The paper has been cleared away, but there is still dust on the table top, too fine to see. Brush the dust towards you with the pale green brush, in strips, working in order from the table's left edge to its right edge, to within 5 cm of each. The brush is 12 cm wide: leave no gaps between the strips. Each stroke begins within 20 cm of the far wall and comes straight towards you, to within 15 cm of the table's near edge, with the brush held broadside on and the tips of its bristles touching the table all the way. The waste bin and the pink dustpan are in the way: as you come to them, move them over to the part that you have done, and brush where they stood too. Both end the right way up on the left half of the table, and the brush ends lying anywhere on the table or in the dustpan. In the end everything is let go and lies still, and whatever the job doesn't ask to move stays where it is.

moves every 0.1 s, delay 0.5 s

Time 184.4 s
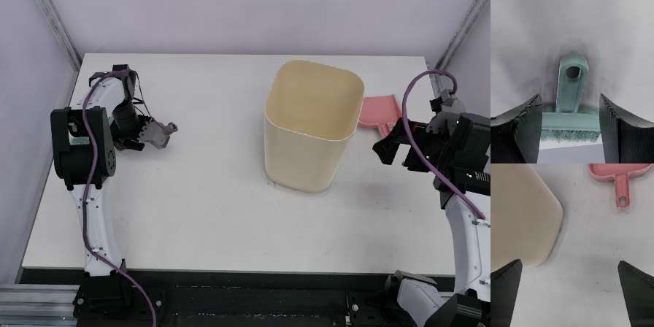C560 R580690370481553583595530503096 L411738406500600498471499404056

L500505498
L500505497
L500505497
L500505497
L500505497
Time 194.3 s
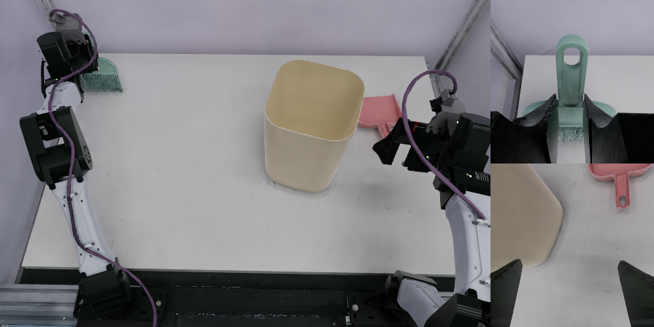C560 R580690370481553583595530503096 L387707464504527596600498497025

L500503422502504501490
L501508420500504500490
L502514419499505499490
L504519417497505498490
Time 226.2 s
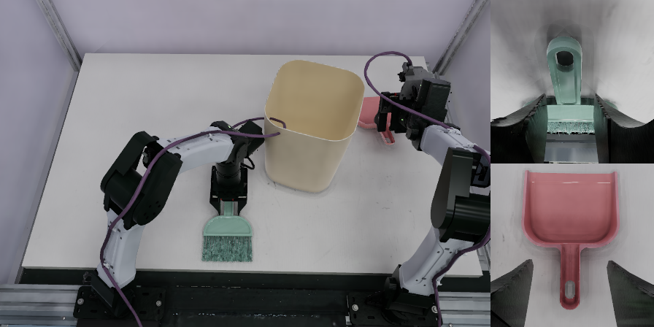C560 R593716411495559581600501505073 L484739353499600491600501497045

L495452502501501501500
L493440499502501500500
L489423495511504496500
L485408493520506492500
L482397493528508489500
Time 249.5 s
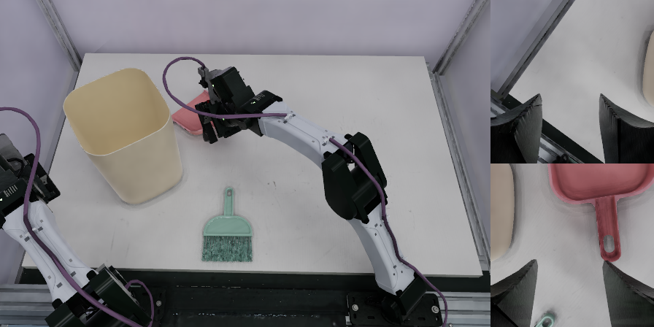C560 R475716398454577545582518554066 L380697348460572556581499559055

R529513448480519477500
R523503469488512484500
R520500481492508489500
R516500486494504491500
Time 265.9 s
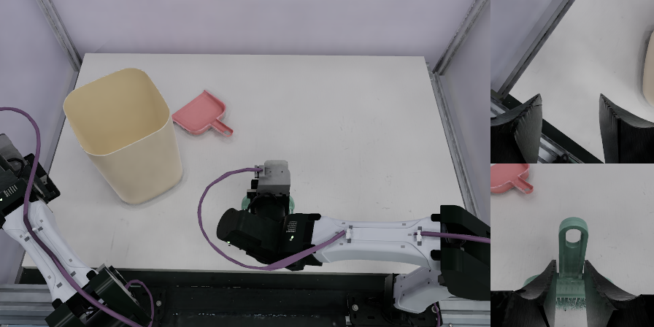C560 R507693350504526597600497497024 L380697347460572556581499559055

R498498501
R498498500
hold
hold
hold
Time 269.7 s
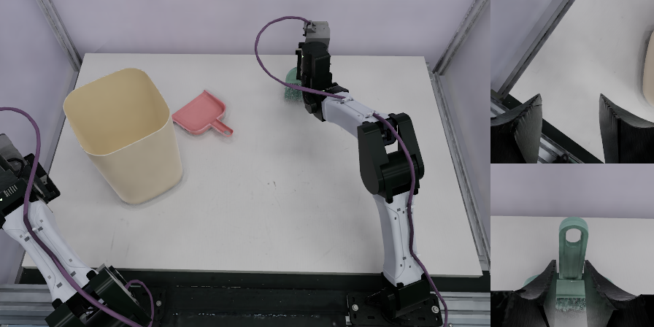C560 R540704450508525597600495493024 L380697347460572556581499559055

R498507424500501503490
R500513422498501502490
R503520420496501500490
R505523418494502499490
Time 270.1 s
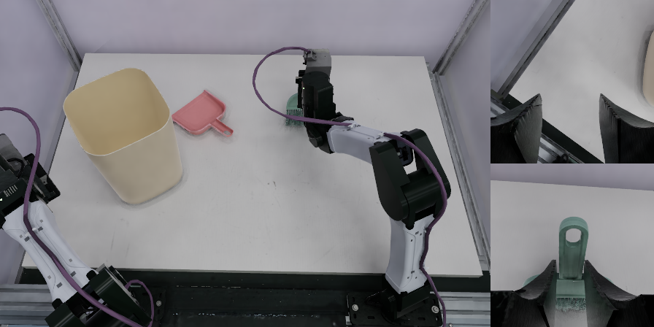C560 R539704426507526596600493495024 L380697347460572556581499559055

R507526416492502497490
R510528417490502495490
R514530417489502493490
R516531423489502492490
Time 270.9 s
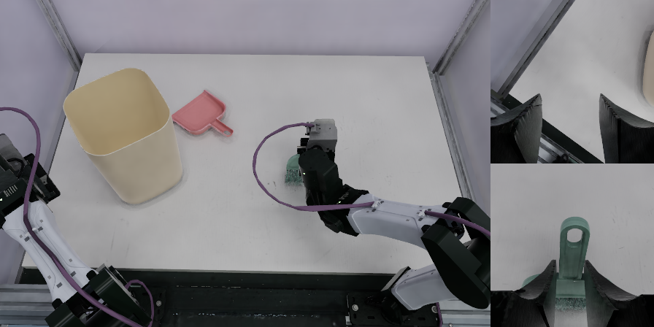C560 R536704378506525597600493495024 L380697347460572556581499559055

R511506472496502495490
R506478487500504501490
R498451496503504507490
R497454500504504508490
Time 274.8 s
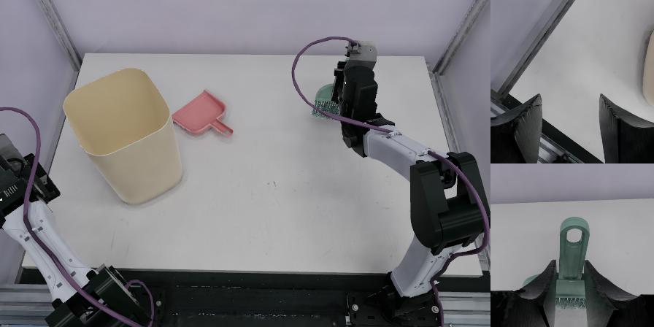C560 R559688427512519598599500488024 L380697347460572556581499559055

R496502524502493499490
R497503512503494499490
R498505502504494499490
R499507498505495499490
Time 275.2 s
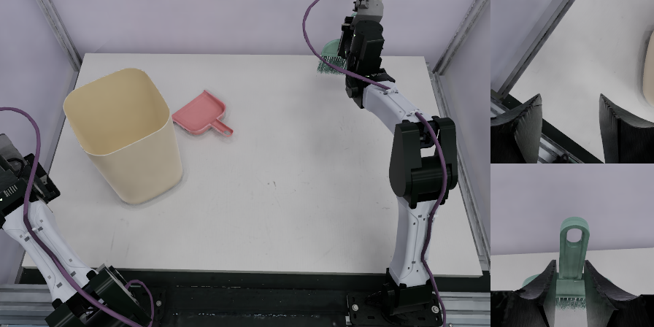C560 R565683457510511599599502490024 L380697347460572556581499559055

R499512489504495499490
R499508483503495499490
R499491473506495500490
R499467466510496500490
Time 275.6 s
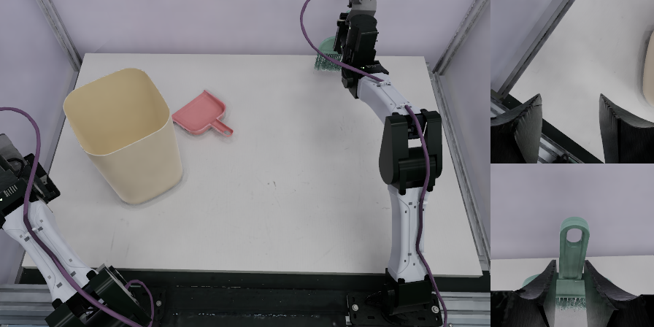C560 R564690464508515599600501492024 L380697347460572556581499559055

R499466451509496500490
R497467444508496501490
R495472437508496501490
R492477432507496500490
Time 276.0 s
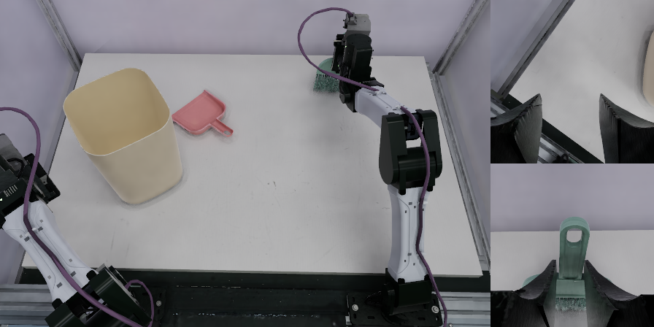C560 R565705459508522597600499492024 L380697347460572556581499559055

R491484429505496500490
R491491427503497500490
R493498426501497500490
R495505424499498500490
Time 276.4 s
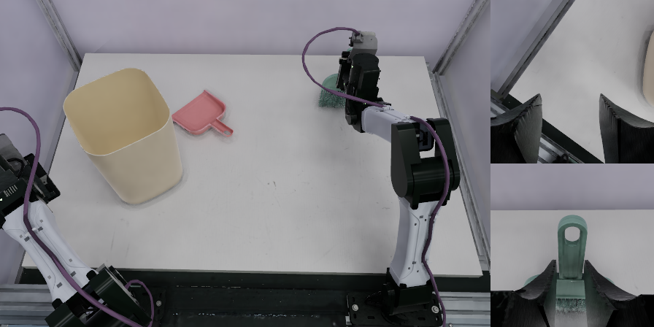C560 R566705443508523597600499492024 L380697347460572556581499559055

R496513421495498499490
R497522419492498498490
R499527416488498496490
R501533413485499495490
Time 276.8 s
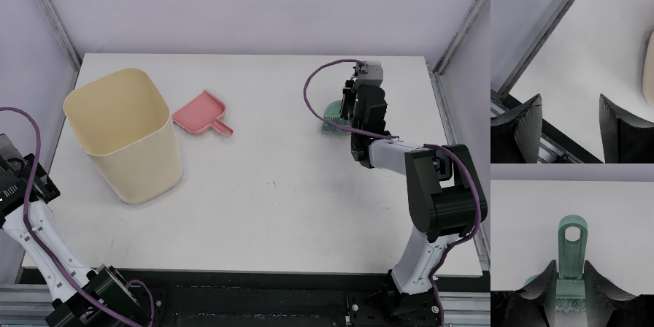C560 R565705419507523597600498493024 L380697347460572556581499559055

R504537413482500494490
R507541413479500492490
R510540419479501491490
R512541422479501490490
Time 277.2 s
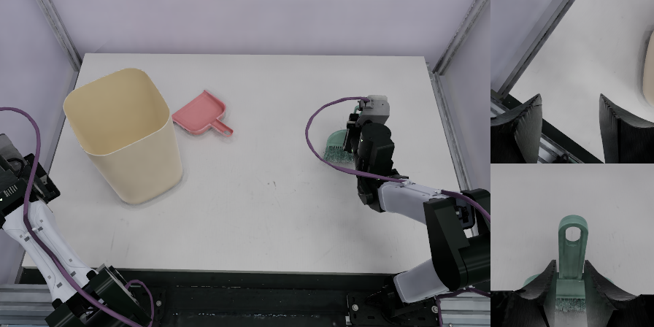C560 R564705395508522597600498493024 L380697347460572556581499559055

R511537432482500490490
R509533440484499490490
R506519457489499493490
R502504472493499496490
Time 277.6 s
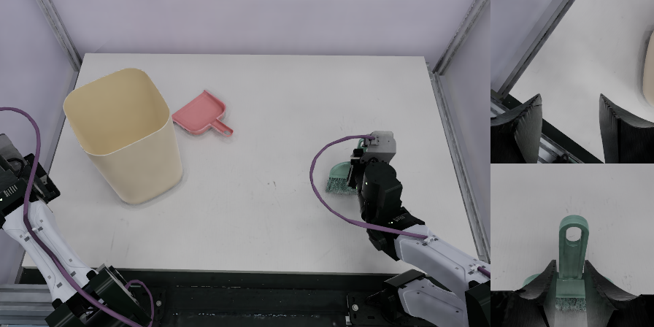C560 R563705371508524597600497493024 L380697347460572556581499559055

R499476485498499500490
R494448494502498504490
R494449498504498505490
R494459501505499506490
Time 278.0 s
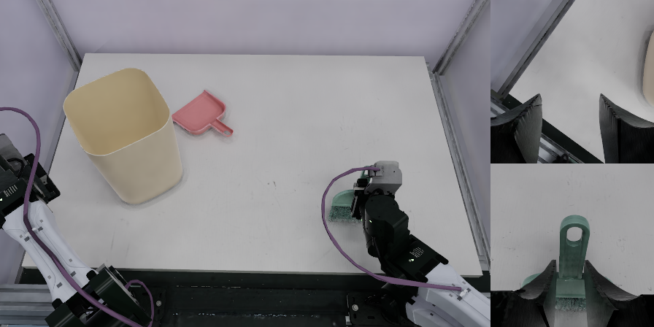C560 R562705354506526596600496495024 L380697347460572556581499559055

R497484500502499503490
R497495499
R496494500
R496493500501499503490
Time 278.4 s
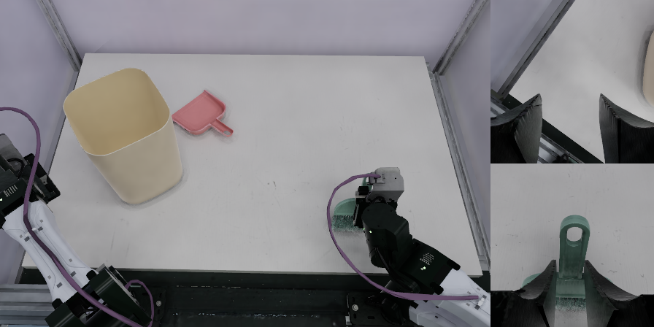C560 R561700349505528596600495496024 L380697347460572556581499559055

R496492500501499503490
R496492501501499503490
R497492501
R498495501
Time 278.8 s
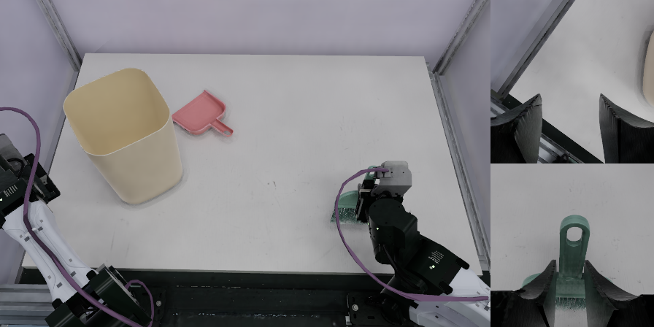C560 R561694349505526597600497495024 L380697347460572556581499559055

R498498500
hold
hold
R503496514
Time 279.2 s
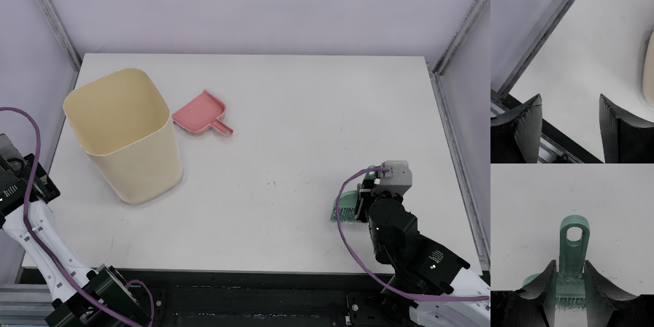C560 R561693349504525597600498496024 L380697347460572556581499559055

R507492529501499500490
R514490555503499500490
R515488573506497500490
R510484589510492501490
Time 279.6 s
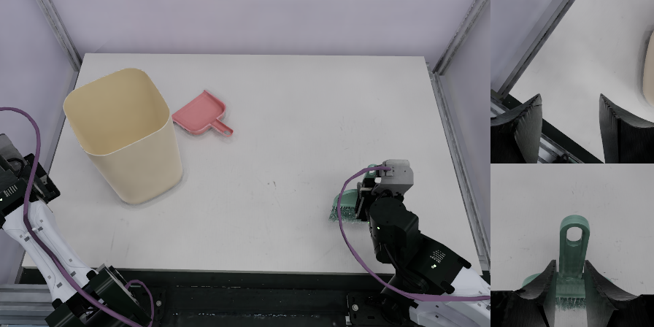C560 R561693349504525597600499496024 L380697347460572556581499559055

R507477599514489501490
R506462606519487502490
R510450610522489501490
R513438610525490500490
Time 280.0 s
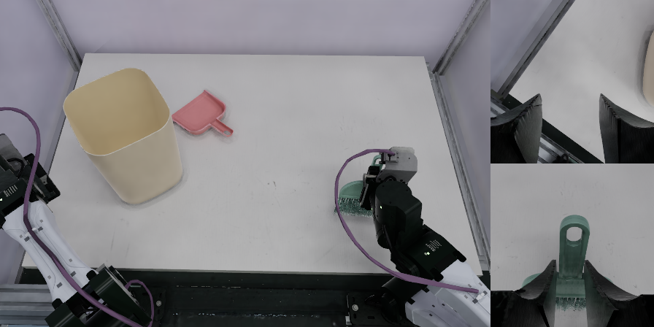C560 R567695358511530595599498489024 L380697347460572556581499559055

R518436608524492499490
R520443603520494498490
R523450600516495497490
R524459598513496497490
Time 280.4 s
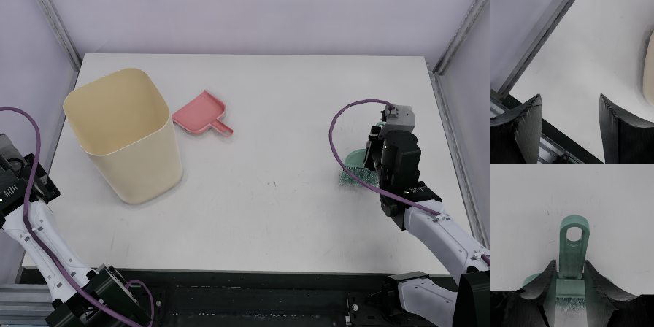C560 R574701385510535593599499490024 L380697347460572556581499559055

R526467597509496496490
R523481585505497497490
R519494574501498497490
R511508552499498497490
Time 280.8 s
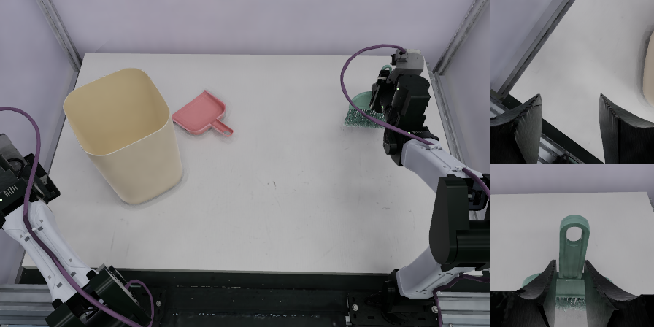C560 R580688420506521598600502493024 L380697347460572556581499559055

R507516538498498497490
R506522518497498497490
R506522506498499497490
R506522497
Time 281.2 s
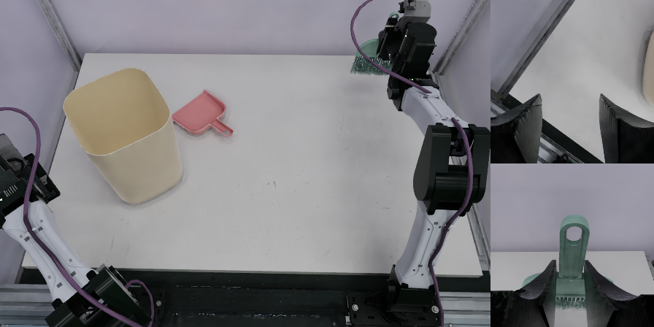C560 R587678452505509599600502495024 L380697347460572556581499559055

R505522492501499497490
R506528484500499497490
R506525477499499497490
R505508466502499497490
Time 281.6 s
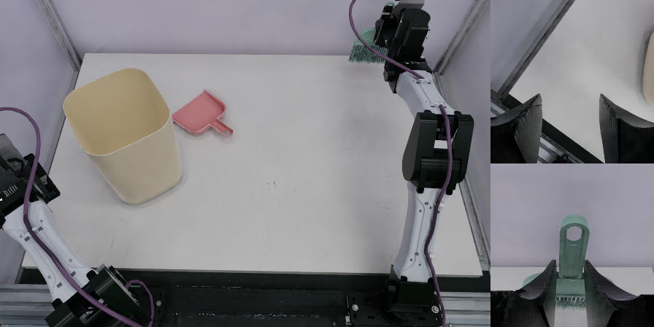C560 R589684465504511599600502496024 L380697347460572556581499559055

R505485458506499497490
R506465446509499497490
R507467438508500498490
R508473431508500498490
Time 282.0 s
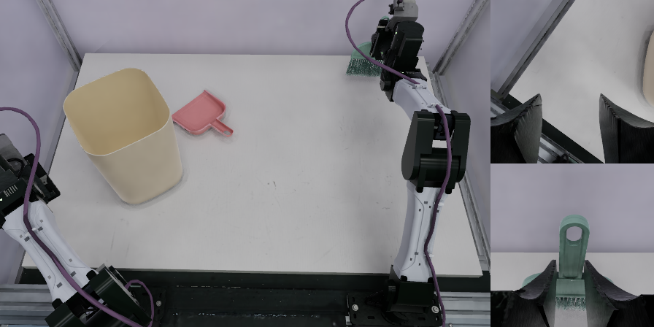C560 R588697462504518598600502496024 L380697347460572556581499559055

R507477428508500498490
R505484424507499498490
R504490423505499498490
R504497421503499498490
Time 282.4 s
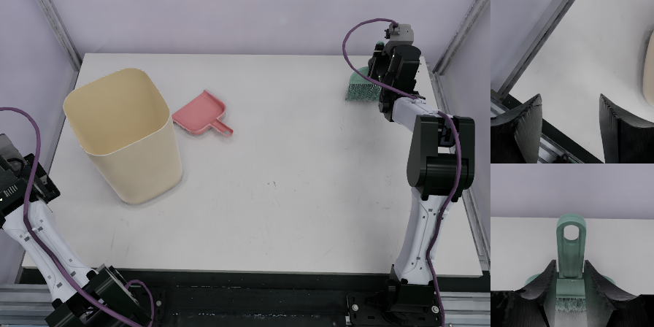C560 R587705448503524597600502497024 L380697347460572556581499559055

R504504419500499498490
R503513416497499499490
R501522414493499500490
R499528410489498500490
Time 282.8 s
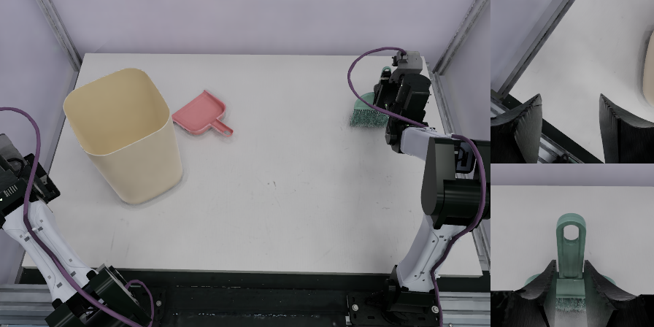C560 R587706425503525597600502496024 L380697347460572556581499559055

R498535407485498501490
R496539406482497502490
R494545407479497503490
R492545413478497503490
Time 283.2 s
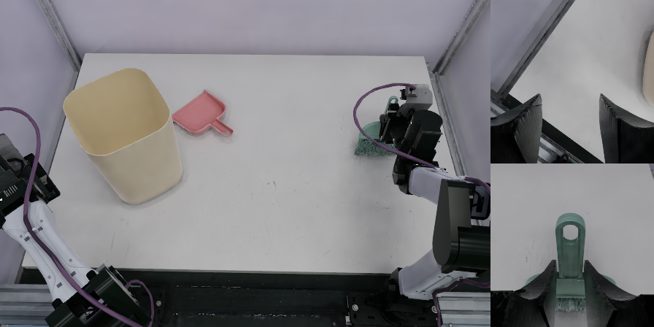C560 R587706401503525597600502496024 L380697347460572556581499559055

R490545418479496504490
R491541429481497504490
R493537438484497504490
R495520457491497502490
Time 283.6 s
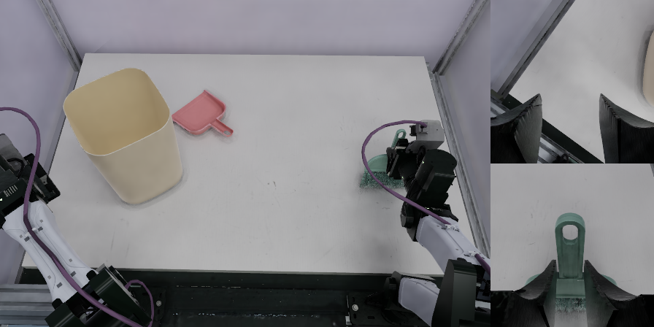C560 R586706376503527596600503496024 L380697347460572556581499559055

R497503473497497500490
R498475487502497498490
R500448496506497496490
R500451501507497495490
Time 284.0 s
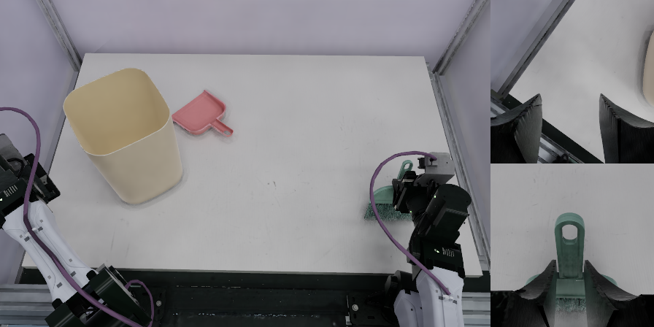C560 R586706356503532595600504495024 L380697347460572556581499559055

R500469502505498496490
R499497500501498498490
R500507499
R500506500
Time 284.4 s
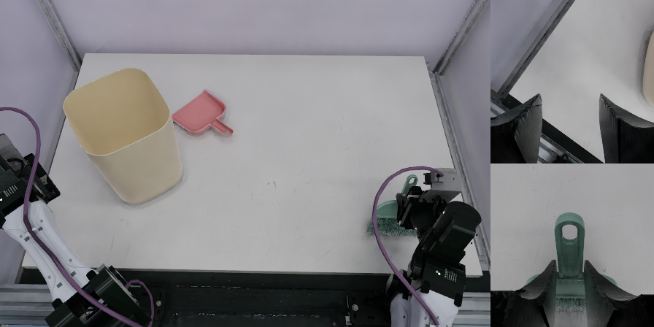C560 R586703348504532595600504494024 L380697347460572556581499559055

R500506500
R499506500
R500506500
R500505500
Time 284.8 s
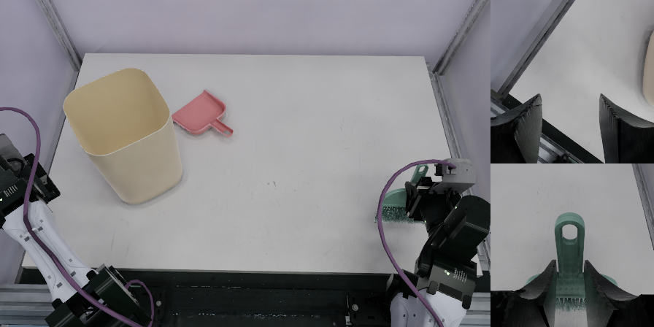C560 R586692349505526596600502495024 L380697347460572556581499559055

R501502500
hold
hold
hold
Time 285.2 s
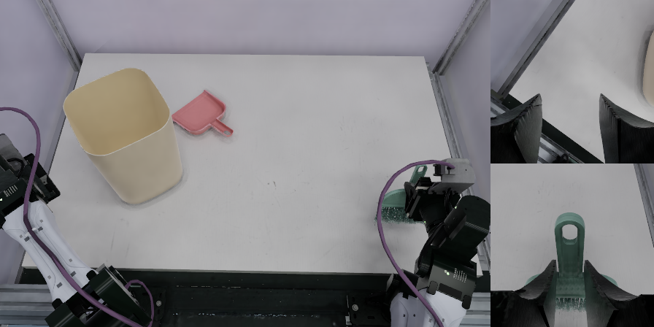C560 R586692349504526596600501496024 L380697347460572556581499559055

hold
R504495513502500500490
R508490527503500500490
R515490553504500500490
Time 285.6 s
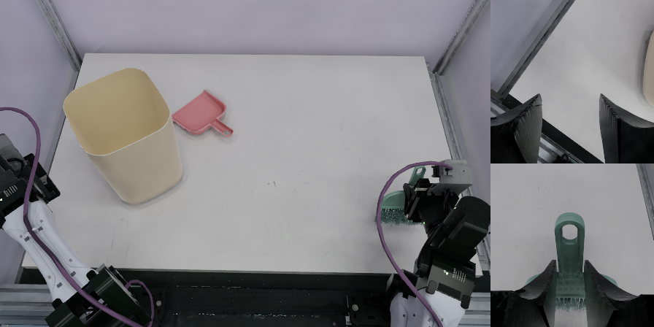C560 R586694349503527596600501496024 L380697347460572556581499559055

R521489574505501500490
R525482592509501498490
R530470603515502497490
R533447612522503494490
R533434616525503493490
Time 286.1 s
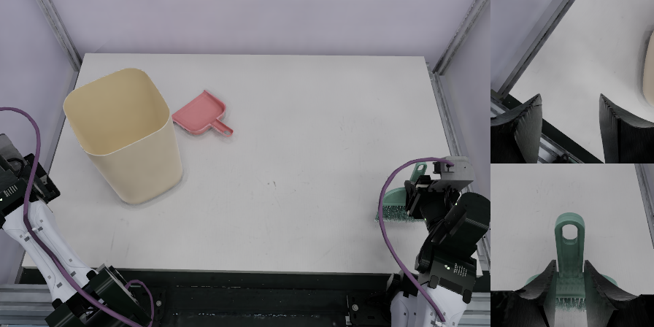C560 R587694352503528596600501497024 L380697347460572556581499559055

R530428616525502494490
R528434613522502495490
R526443608517502497490
R524451605514502498490
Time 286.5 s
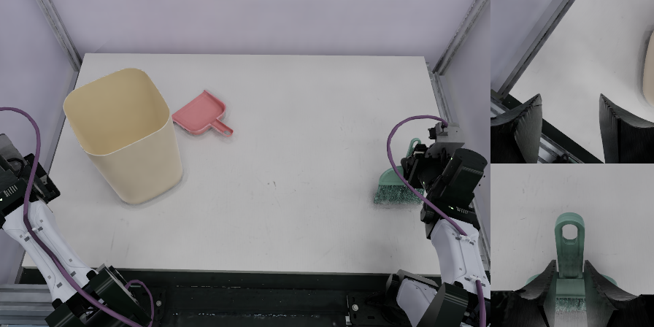C560 R594705375500539592600505498024 L380697347460572556581499559055

R522459604510502500490
R521467603507502501490
R515481592503501502490
R508494580500501503490
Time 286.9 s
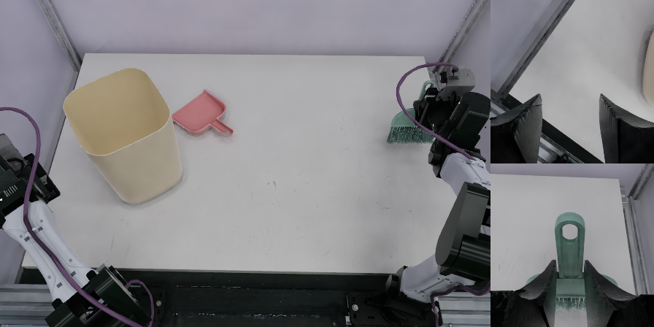C560 R605692409502523597600499498024 L380697347460572556581499559055

R500509558497501504490
R495516544496501504490
R492522523496502504490
R492522511497502504490
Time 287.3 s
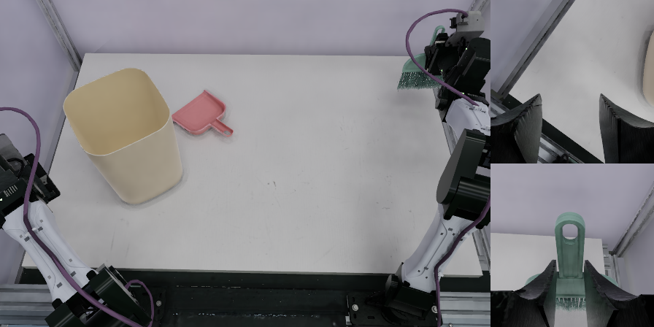C560 R616680443503510599600496498024 L380697347460572556581499559055

R493521501499502503490
R494522498
R494523490500501502490
R494515484501501502490
